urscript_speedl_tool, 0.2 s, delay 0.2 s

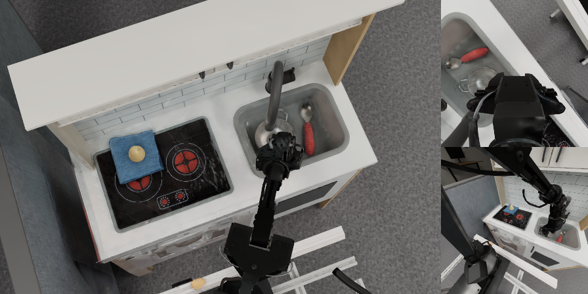R 142 1190 303, 16 99 -2, -33 3 -94, 33. Camera 1325, 0 96 28, 100 0 0

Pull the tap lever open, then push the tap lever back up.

speedl(in_tool([-0.037, 0.035, -0.024, 0.02, -0.12, 0.06]), a=5)
rq_move(2)
